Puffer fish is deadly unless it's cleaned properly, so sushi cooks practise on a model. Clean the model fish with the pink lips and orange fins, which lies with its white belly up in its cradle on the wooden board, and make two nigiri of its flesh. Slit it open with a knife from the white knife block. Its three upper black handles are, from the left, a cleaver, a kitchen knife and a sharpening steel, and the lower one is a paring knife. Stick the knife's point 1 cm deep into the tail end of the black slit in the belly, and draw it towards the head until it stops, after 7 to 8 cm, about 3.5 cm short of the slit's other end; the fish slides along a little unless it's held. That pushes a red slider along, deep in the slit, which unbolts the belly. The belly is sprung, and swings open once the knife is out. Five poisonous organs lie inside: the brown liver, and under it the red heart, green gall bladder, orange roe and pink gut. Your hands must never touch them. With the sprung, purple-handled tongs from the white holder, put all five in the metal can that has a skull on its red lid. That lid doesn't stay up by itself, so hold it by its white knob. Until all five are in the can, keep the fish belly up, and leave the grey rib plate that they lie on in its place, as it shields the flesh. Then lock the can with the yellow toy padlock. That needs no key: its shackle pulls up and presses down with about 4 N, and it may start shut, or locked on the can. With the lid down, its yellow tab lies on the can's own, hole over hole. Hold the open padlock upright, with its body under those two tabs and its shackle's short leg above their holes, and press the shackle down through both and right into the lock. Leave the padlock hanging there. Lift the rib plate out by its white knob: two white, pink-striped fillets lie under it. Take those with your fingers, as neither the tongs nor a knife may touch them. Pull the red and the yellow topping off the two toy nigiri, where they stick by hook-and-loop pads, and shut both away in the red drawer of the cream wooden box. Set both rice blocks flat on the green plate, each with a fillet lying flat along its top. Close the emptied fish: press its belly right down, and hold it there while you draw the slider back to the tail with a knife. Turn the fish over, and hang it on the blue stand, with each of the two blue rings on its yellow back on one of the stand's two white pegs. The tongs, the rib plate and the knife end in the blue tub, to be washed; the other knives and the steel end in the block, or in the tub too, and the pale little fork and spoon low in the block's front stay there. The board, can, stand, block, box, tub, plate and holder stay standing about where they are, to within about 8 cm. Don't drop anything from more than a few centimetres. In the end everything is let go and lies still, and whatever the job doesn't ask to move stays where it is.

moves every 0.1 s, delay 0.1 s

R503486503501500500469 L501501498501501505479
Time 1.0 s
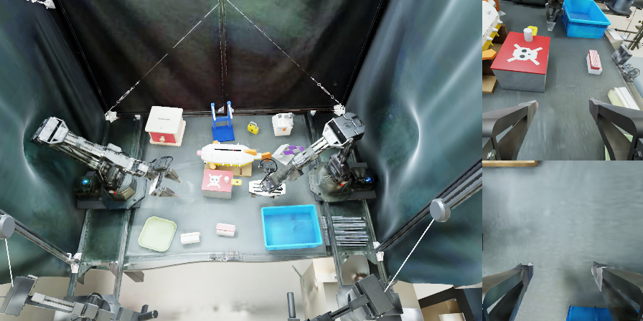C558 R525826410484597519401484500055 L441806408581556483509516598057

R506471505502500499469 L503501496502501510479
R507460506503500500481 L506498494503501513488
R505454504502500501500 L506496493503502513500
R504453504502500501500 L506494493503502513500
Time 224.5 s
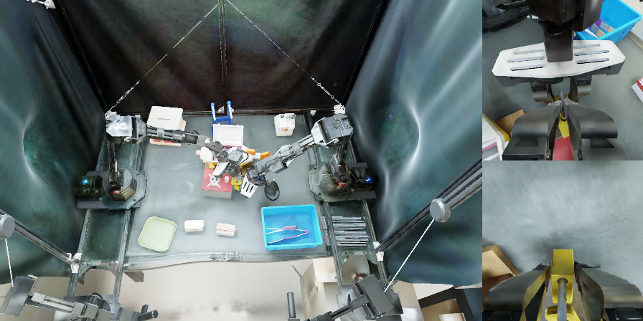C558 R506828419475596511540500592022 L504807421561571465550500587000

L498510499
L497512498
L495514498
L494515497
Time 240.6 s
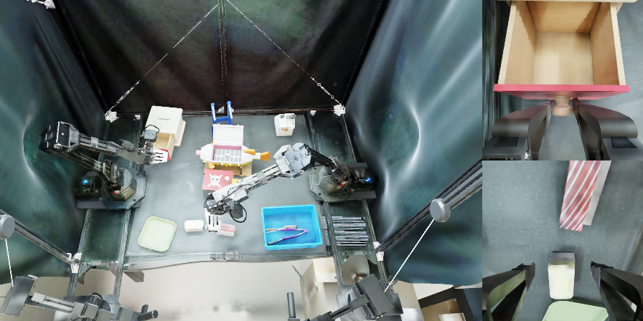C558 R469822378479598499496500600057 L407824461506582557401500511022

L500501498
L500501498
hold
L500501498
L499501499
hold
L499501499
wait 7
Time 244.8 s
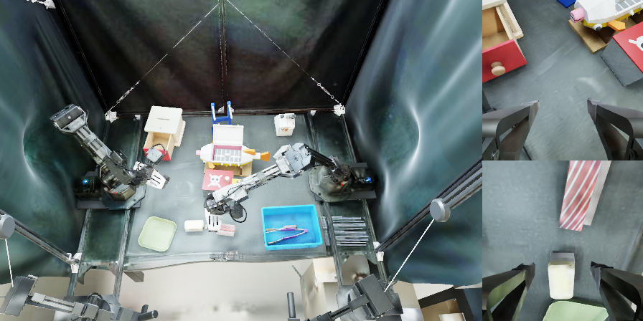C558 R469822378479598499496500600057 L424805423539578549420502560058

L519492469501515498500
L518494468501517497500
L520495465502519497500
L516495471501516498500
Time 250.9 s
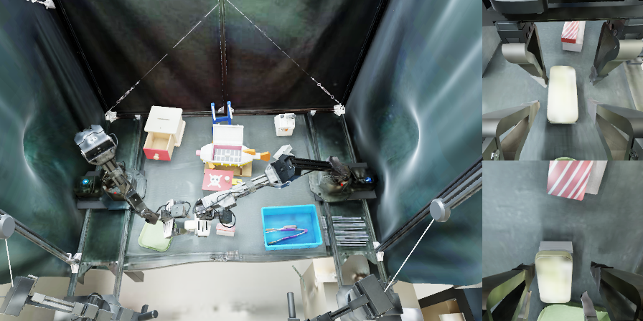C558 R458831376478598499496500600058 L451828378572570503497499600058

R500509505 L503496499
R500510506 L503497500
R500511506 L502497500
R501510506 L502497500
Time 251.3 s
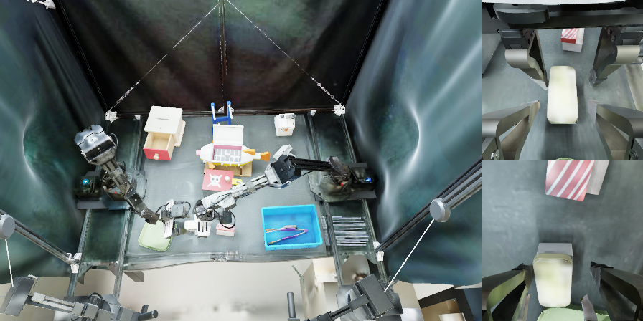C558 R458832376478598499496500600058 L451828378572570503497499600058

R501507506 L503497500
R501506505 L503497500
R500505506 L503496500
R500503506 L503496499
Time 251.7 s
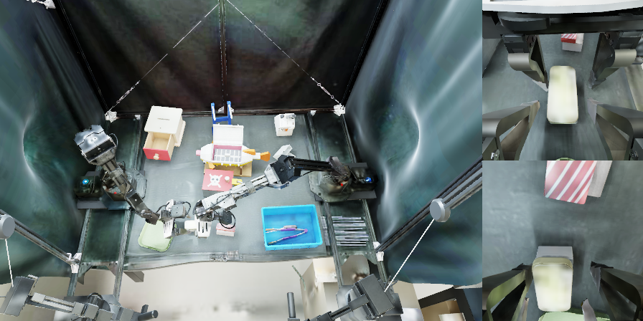C558 R458833376478598499496500600058 L451828378572570503497498600058

R500503505 L502497500
R500504505 L503496499
R500503505 L503497500
R499503506 L502497500
R500503505 L503496499
R500503505 L502497500
R500502505 L502496500
R500503506 L502496500
R500503506 L502496500
R500502505 L502496499
R500502505 L502497500
R500502504 L502496500
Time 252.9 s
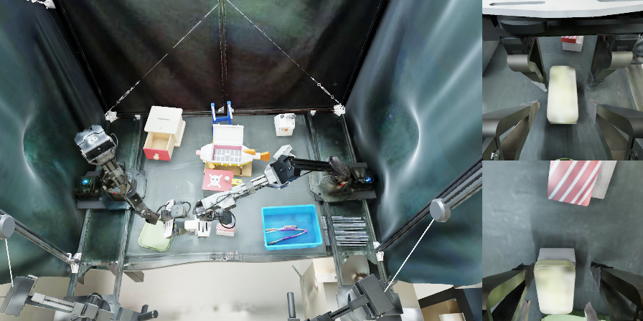C558 R458834377479598499496500600058 L451828378572570503497498600058

L502496500
L502496499
L502497500
L503496499
L502496500
L502496500
L502496500
L502496500
L502496499
R499500500500500500467 L503496499499500499468
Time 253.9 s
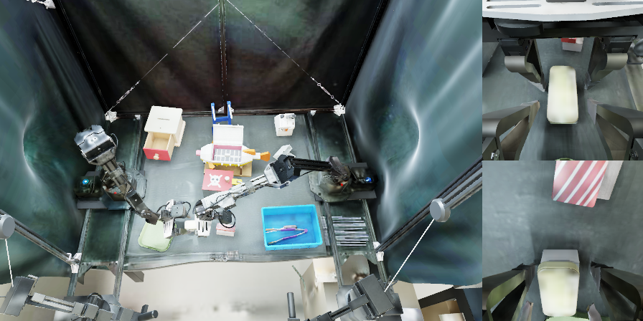C558 R458834377479598499496500600058 L451828378572570503497499600058

R500500500500500500467 L502496500499500499468
R499500500500500500479 L502496499499500499480
R499499500499500500489 L502496499499500499489
R500500500500500500489 L502497500499500499489
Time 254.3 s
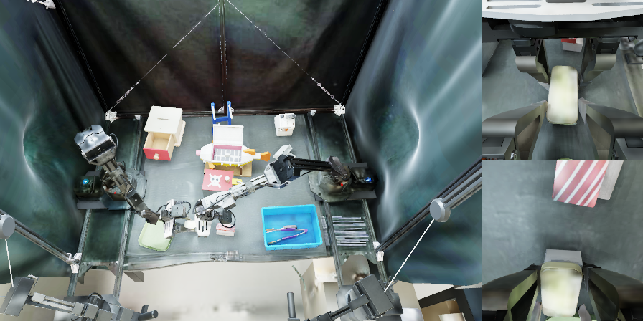C558 R459834377480598499496500600036 L451828378572570503497499600037

R499500500500500500489 L502496500499500499489
L502496500
L501497500
L502497500
L502496500
L502496500
L501497500
L501497500
L502496500
L502496500
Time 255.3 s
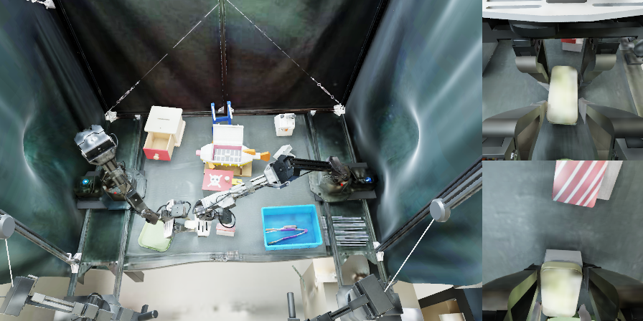C558 R458834377480598499497500600036 L451828378572570503497499600037

L501497500
L502497500
L502496500
L502496500
L501497500
L501497501
L501496500
L502497500
L502496501
L502496500
L501497500
L502496500
L502496500
L502496500
L501497500
L502496500
L502492500499500503490
L502487499499500507490
L502484500498499509490
L502481498497499509490
R502500498 L497475496496498507490
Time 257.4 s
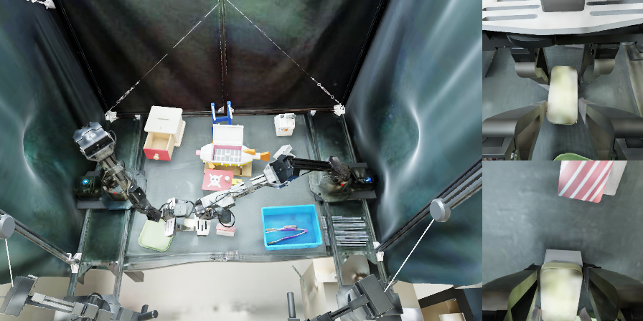C558 R458834378479598499497500600036 L451825379563577504498497600037

R502500497 L491472495496498506490
R502499498 L483468496497498503490
R502500498 L478464498497498501490
R502501498 L477464509495494502490
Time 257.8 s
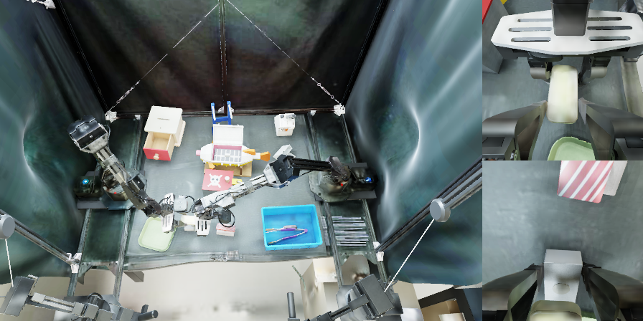C558 R458834378479598499497500600036 L446815380559581505495498600037

R502499498 L478466523494488504490
R502499498 L484474534493484506490
R502500498 L489482538493482507490
L494490528494487505490
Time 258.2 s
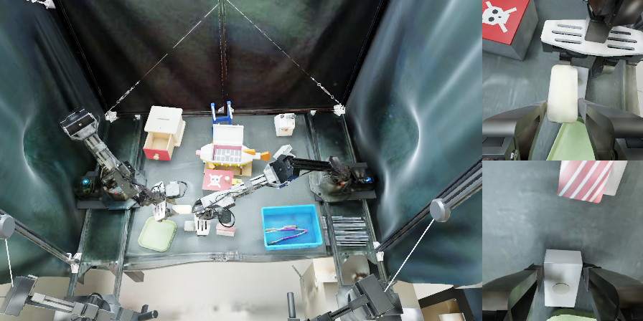C558 R458834378479598499497500600036 L440806390552585508478504597037

R502500498 L495491528494487505490
R502500498 L494489532494486506490
R502500498 L496491527495488505490
L496490527495487504490
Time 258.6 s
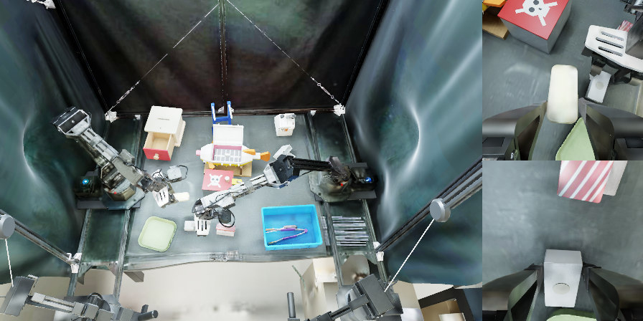C558 R458834378479598499497500600036 L437803402544589511461508592037

R502499497 L496488529494486505490
R502499498 L497490526495488504490
R502499498 L496490528494486504490
R502499498 L493490530494486504490
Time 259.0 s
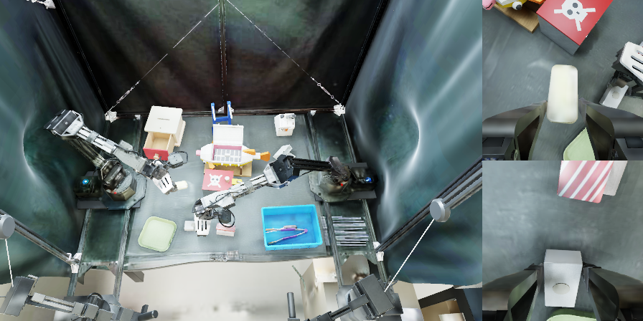C558 R458834378479598499497500600036 L435801411536592512447510584037

L495491526494488503490
R502499498 L494491528495487504490
R502500498 L492491530494486505490
R502499498 L493492527495488504490
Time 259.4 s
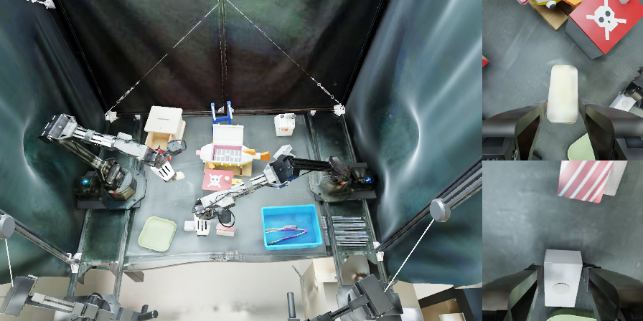C558 R458834378479598499497500600036 L431798424527596512431511572037

R501499498 L491493529495487503490
R501499499 L489493530494487504490
R501499498 L490494528495487503490
R501499498 L489495529495487504490
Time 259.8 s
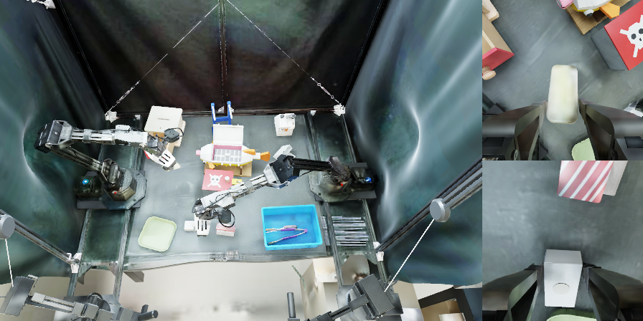C558 R458834378479598499497500600036 L427797434520597510420510560037

R502500498 L487496530494487504490
R502500498 L488497529495487504490
L486498531495487504490
R501499498 L485498532495487505490
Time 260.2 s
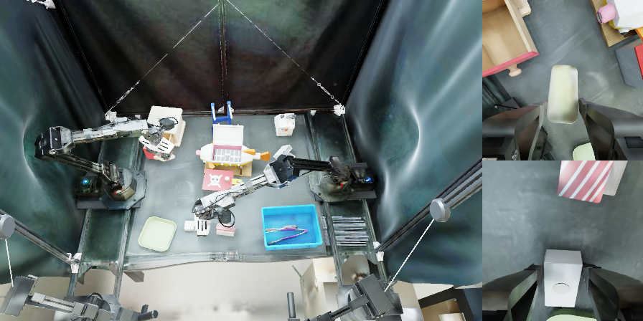C558 R458834378479598499497500600036 L421797443513599507412508547037

R502499498 L486498531495487504490
R502499498 L485498531495487504490
L485498533495487504490
R502499498 L486498531495487504490
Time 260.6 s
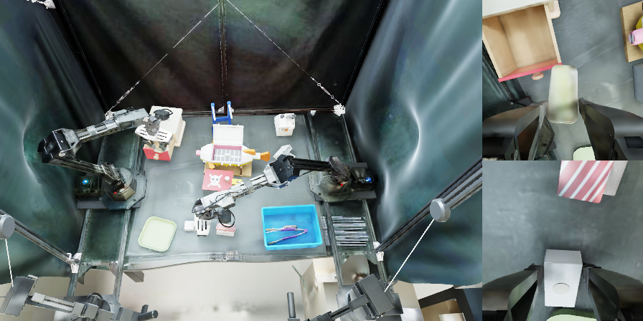C558 R458834378479598499497500600036 L415797455506600502405505531037

R502500498 L485501532495487504490
L485504533495487504490
L486505531496489504490
R501500498 L492517524497492502490
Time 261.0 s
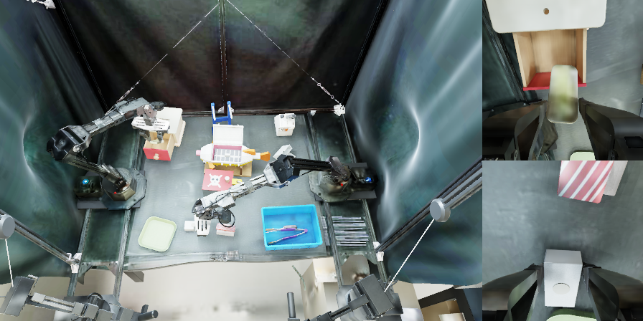C558 R458834378479598499497500600036 L408799466499600496401500513037

R501499499 L497528519499496501490
R501499498 L500535514502498500490
R500499498 L500537509504500500490
R501499498 L500526504504501500490
